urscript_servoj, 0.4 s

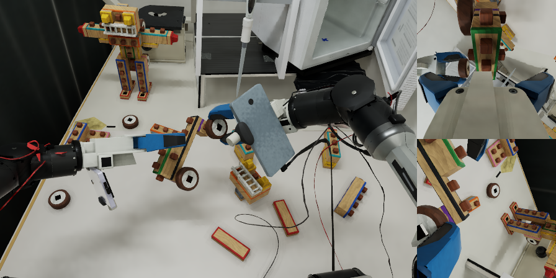R joints 5 68 -61 51 60 -12, 305 -73 244, 36 68 -64, 45 47 76, 48. L joints -8 68 -35 -81 51 22, 290 35 214, 39 -85 -34, 56 52 -65, 29. Camera -136 -16 705, 66 -5 -75, -3 -100 5
servoj([0.0952, 1.1899, -1.0691, 0.8828, 1.0438, -0.2171]) # right
rq_move(170) # right
servoj([-0.1353, 1.1870, -0.6069, -1.4171, 0.8858, 0.3891]) # left
rq_move(203) # left

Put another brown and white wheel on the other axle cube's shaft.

servoj([0.1201, 1.2142, -1.0680, 0.8826, 1.0040, -0.2264]) # right
rq_move(247) # right
servoj([-0.1374, 1.1875, -0.6069, -1.4179, 0.8859, 0.3898]) # left
rq_move(255) # left
